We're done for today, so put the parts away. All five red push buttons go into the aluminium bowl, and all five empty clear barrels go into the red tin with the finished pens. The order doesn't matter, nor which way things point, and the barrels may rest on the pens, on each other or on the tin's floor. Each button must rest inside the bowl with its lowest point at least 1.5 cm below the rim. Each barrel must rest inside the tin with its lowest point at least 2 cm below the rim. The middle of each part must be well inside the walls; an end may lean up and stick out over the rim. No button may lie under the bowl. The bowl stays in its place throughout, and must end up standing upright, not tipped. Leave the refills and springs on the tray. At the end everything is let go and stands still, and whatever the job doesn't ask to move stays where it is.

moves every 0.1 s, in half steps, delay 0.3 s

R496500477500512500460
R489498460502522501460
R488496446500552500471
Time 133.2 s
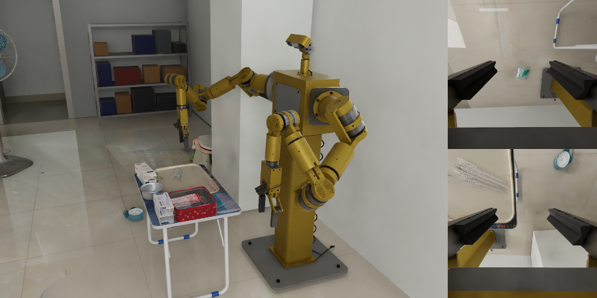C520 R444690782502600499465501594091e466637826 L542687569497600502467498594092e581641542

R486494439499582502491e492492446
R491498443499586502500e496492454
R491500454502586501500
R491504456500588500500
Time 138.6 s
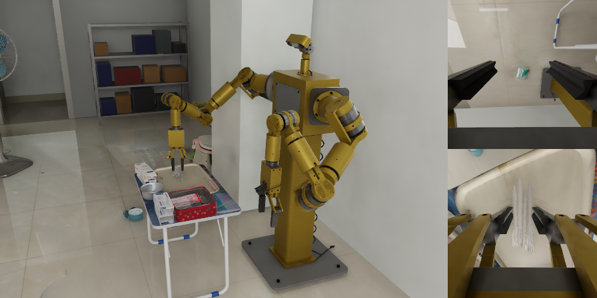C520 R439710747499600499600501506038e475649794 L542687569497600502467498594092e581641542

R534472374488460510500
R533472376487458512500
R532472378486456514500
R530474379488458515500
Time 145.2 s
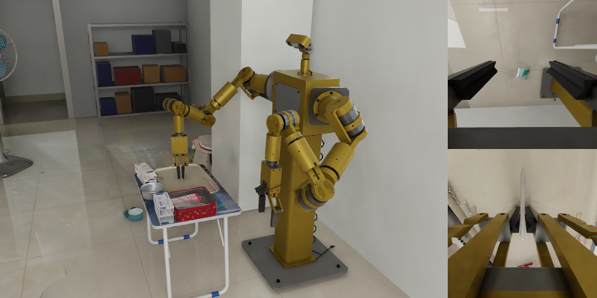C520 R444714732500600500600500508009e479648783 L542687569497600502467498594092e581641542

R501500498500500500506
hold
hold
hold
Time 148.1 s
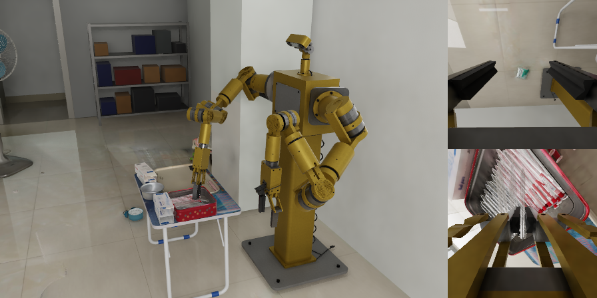C520 R470706655486593466536537585009e496634752 L542687569497600502467498594092e581641542

hold
R500500500500500500526
R500500500500500500526
R500500500500500500518
hold
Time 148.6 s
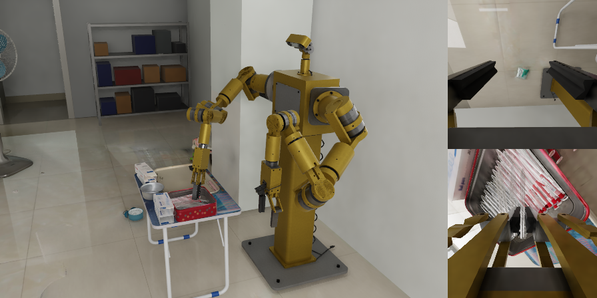C520 R470706655486593466536537585016e496634752 L542687569497600502467498594092e581641542

hold
hold
hold
R501480503503492503500
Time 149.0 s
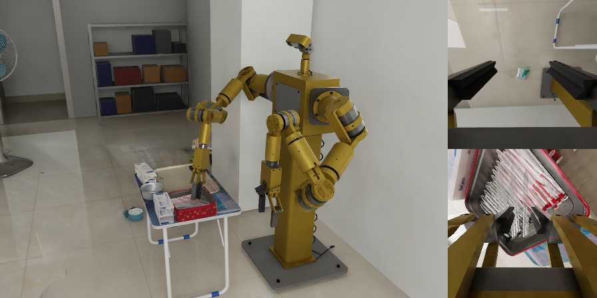C520 R470706655486593466536537585033e496633752 L542687569497600502467498594092e581641542

R500462506504484506500
R491452512512456519500
R485452518518430532500
R477462521519426535500
R471474526522426534500
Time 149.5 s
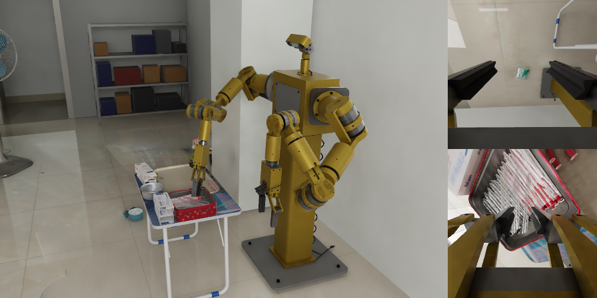C520 R469701657485594468517534592033e494630752 L542687569497600502467498594092e581641542

R471486528523426530500
R469490527524426528500
R471494528526426529500
R471496528528426529500
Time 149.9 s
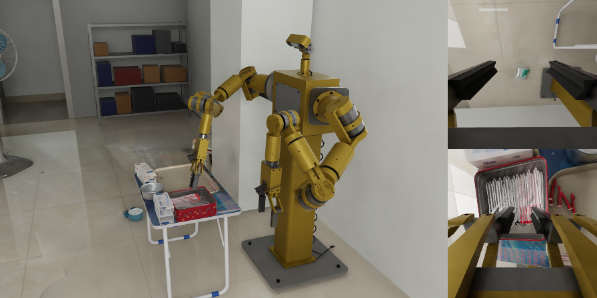C520 R465695662479594473454515587033e490624753 L542687569497600502467498594092e581641542

R469498525529426526500
R470500523530426524500
R469502527530426524500
R470506529530426522500
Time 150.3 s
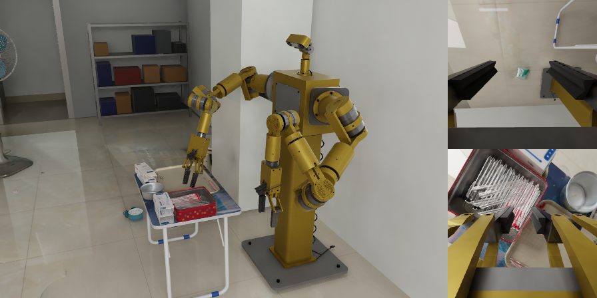C520 R459695669474594479412486546033e486620755 L542687569497600502467498594092e581641542

R469518531531428520500
R467530531531428520500
R479536522519460511500
R492538510506492502500
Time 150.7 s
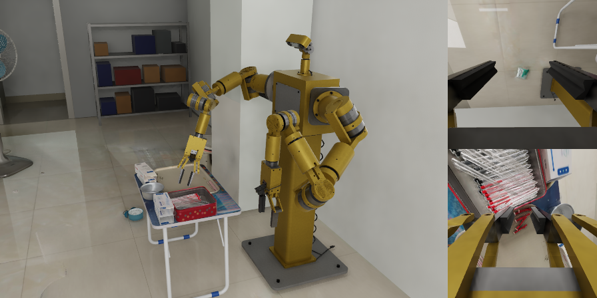C520 R453697674468594484407466484033e484617756 L542687569497600502467498594092e581641542

R500524504
R501508503
hold
hold
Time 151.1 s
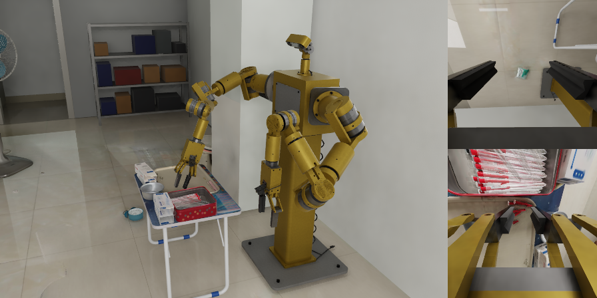C520 R450703677466593486414464465033e483618758 L542687569497600502467498594092e581641542

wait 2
R493510489500500500467
R483520477501500498467
R491528479501500498480
R498532489
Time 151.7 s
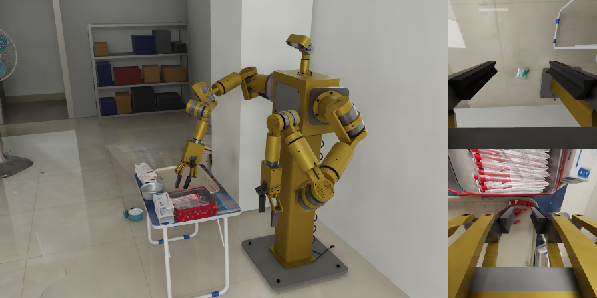C520 R448704677466593487414463465020e484619757 L542687569497600502467498594092e581641542

R505524498
R512516509
R511508506
R508506507
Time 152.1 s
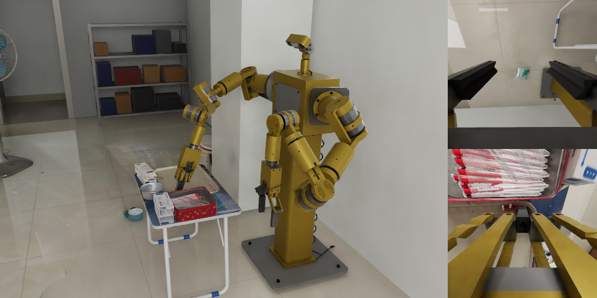C520 R447710674467593486414464465000e487619754 L542687569497600502467498594092e581641542

R507506505
R505506504
R504506501
R503506499
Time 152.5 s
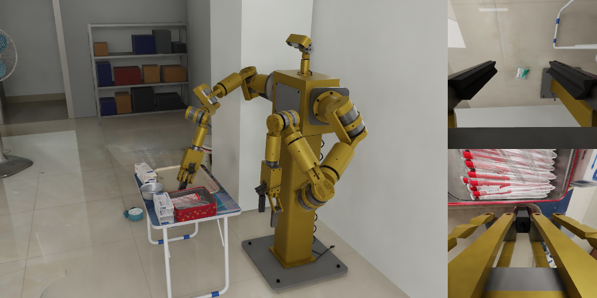C520 R449711674467593486414464465000e486621755 L542687569497600502467498594092e581641542

R503504499
hold
hold
hold
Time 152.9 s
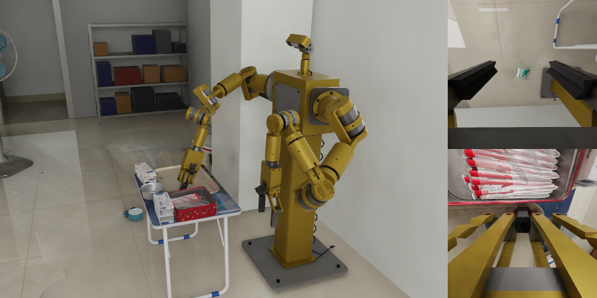C520 R450711675467593486414464465000e486621755 L542687569497600502467498594092e581641542

R505500504501502498500
R511500504
R522500515
R533502525
R536504535
R536502537
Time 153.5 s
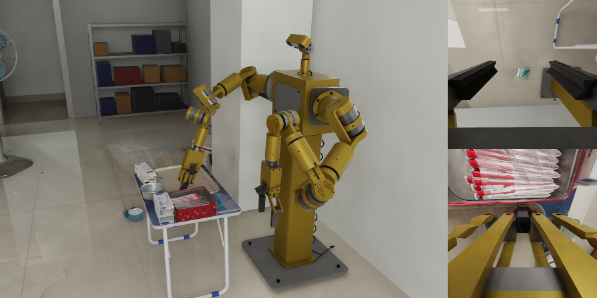C520 R453711676467594486413465466000e485623757 L542687569497600502467498594092e581641542

R534502540
R532502546
R516490527
R501480509
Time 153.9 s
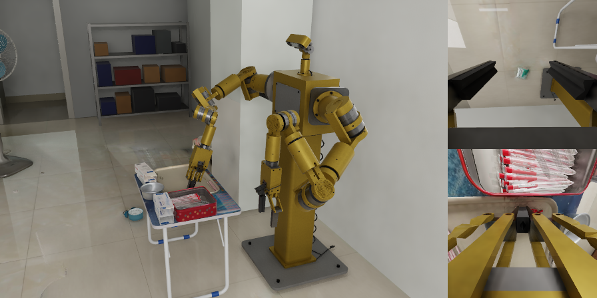C520 R461711683467594486413465466000e482626762 L542687569497600502467498594092e581641542

R498484499
R499494497
hold
hold
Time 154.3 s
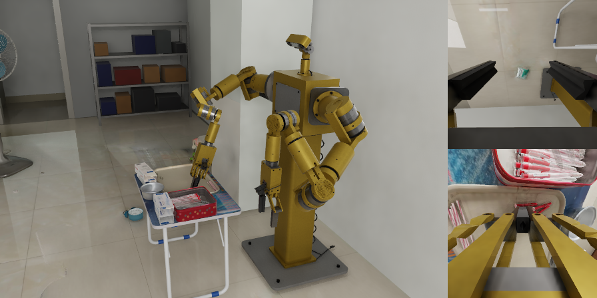C520 R463709687467594487413465465000e480627765 L542687569497600502467498594092e581641542

hold
R499498497492538488538
R499496497480576478538
R501496496479584475530
R501496496479586475511
R500496496483588477500
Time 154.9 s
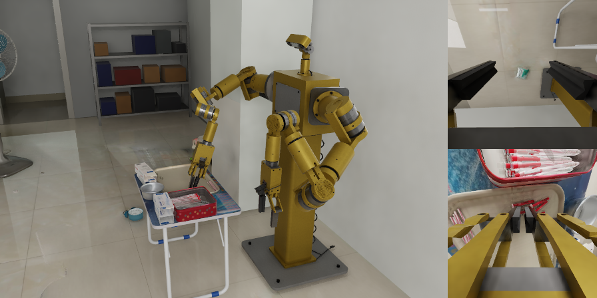C520 R462708687471595489405470495027e481627764 L542687569497600502467498594092e581641542

R500496496485586477500
R502494490487586478500
R497494490489588479500
R501494492494548487500
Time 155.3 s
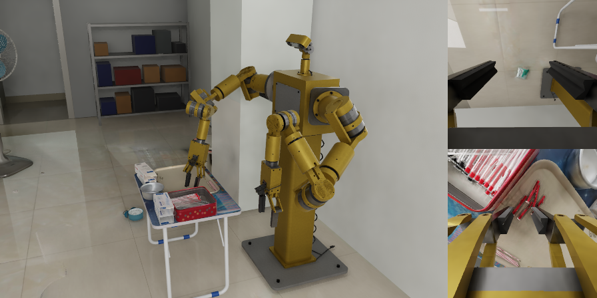C520 R462707686481598491421491560037e483627761 L542687569497600502467498594092e581641542

R503498497499506497500
hold
hold
hold
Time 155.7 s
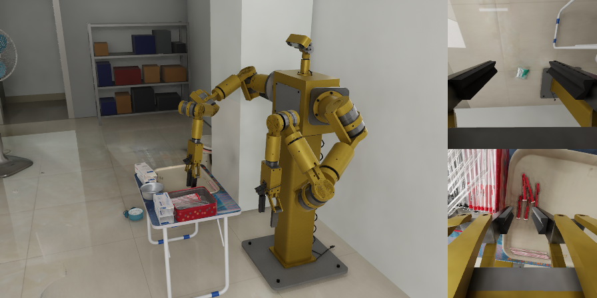C520 R462707686488599492449500586037e485626758 L542687569497600502467498594092e581641542

hold
R502516507498528499500
R505534515496554499500
R507538511498530499500
R504536506
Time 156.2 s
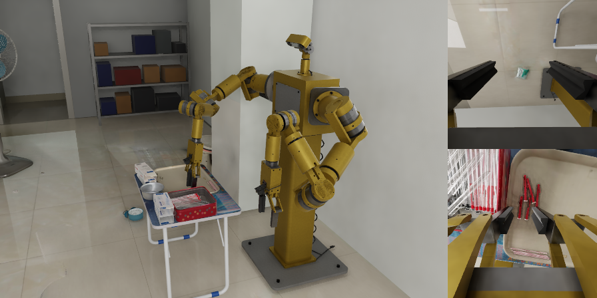C520 R461708686487599492458501591037e485627758 L542687569497600502467498594092e581641542

R501520503
R501506503
hold
hold
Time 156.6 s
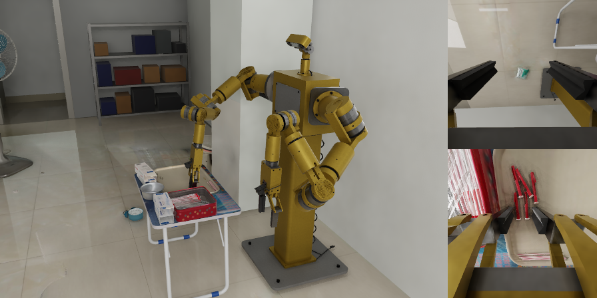C520 R463714687486599493471503596037e486631759 L542687569497600502467498594092e581641542

hold
R500502500
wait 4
R500500500498502499495
R500498500498502499495
R500498500500500500492
R500500500500500500492
R506500502500500500492
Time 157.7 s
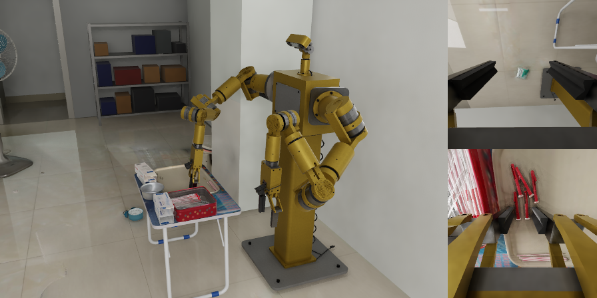C520 R463714687486599493471503596034e486631759 L542687569497600502467498594092e581641542

R511500504500500500492
R515500506500502500494
R517500506
R515500506
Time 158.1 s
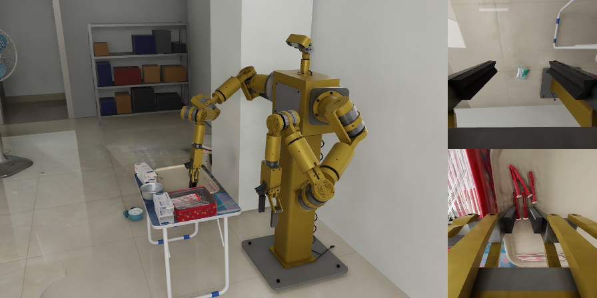C520 R463714688486599493471503596024e486632760 L542687569497600502467498594092e581641542

R513502505
R508500501
hold
hold
